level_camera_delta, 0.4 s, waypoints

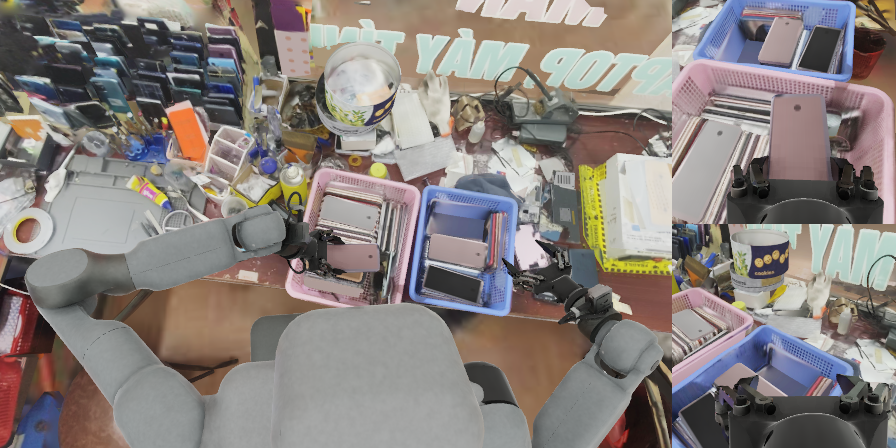R 414 1096 274, -37 58 73, 88 -2 47, 89. L 16 1172 274, 61 79 1, 2 0 -100, 67. Camera 1322, 0 96 29, 100 0 0

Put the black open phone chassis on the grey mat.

L339496525501459499459
